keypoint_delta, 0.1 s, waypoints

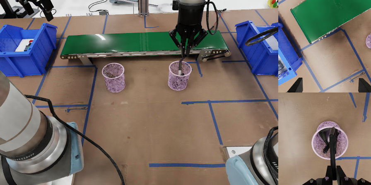R 153 434 524, 1 98 -22, 100 0 2, 10. L -345 321 595, 2 100 4, 88 0 -48, 89. Camera 614, -2 78 63, 100 3 0

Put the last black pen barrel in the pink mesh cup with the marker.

R485511506511497493491497492 L500500500500500500500500500
